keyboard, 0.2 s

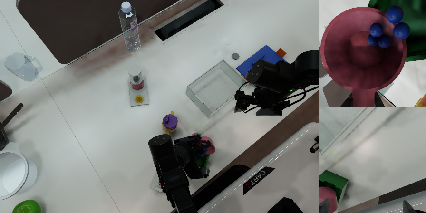R 282 636 235, -20 98 -7, 98 20 -7, 76. L 119 678 162, 55 56 62, -70 72 -3, 20. Camera 772, 0 93 37, 100 0 0

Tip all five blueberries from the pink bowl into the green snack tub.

R> x1 L> a2 r1 s5 i5 l2 x13
